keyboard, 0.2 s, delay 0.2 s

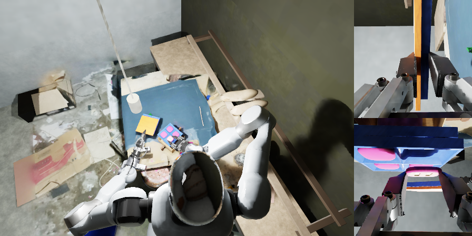R -60 1187 524, -61 54 58, -67 5 -74, 38. L -227 1190 578, 29 -5 96, 2 100 5, 16. Camera 1342, -1 87 50, 100 2 0

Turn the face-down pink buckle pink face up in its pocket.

R> d1 r1 w2 x38 L> x16
